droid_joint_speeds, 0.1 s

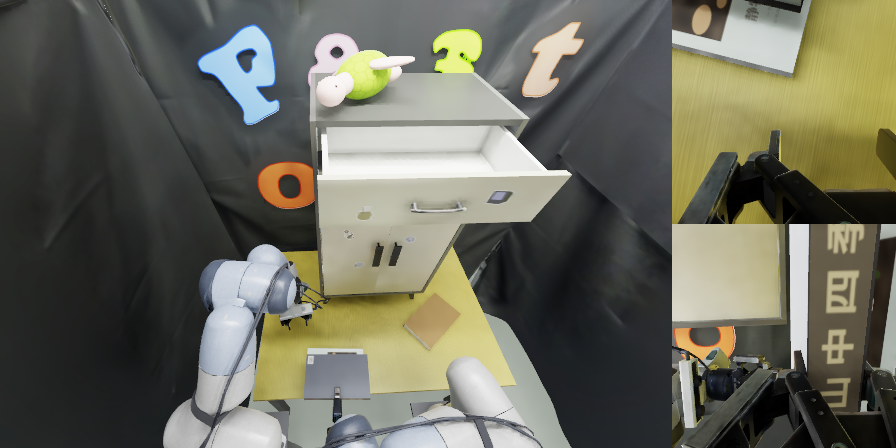R joints 106 72 2 -112 -71 93 94, 146 39 104, 100 -6 -6, -6 1 -100, 38. L joints -13 38 2 -128 -17 145 -7, 405 204 136, -37 -8 -93, -20 98 0, 74. Camera -55 67 1309, 68 -4 -73, -6 -100 1

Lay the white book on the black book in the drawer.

[0.00, 0.00, 0.00, 0.00, 0.00, 0.00, 0.00, 1.00, 0.00, 0.00, 0.00, 0.00, 0.00, 0.00, 0.00, 0.16]
